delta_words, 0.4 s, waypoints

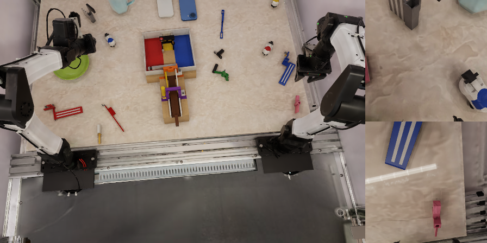R 432 806 393, 1 99 -16, 99 -3 -12, 42. L -377 842 575, 5 72 70, 99 -13 6, 44. Camera 912, 0 96 28, 100 0 0

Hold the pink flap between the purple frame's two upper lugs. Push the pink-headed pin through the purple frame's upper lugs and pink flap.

R right 16 up 10 near 36 tipnear 9 cw 6 tipleft 3 open 1 L left 42 up 3 away 14 tipnear 3 ccw 9 tipleft 4 open 1
